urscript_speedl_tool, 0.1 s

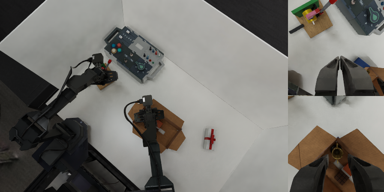R 31 1110 167, -3 89 45, 99 -3 12, 37. L -176 1016 310, 16 97 20, 98 -18 7, 0. Camera 1269, 1 98 22, 100 -1 0

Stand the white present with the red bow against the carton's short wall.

speedl(in_tool([0.000, 0.000, 0.000, 0.00, 0.00, 0.00]), a=5) # right
rq_move(112) # right
speedl(in_tool([0.000, 0.000, 0.000, 0.00, 0.00, 0.00]), a=5) # left
rq_move(253) # left
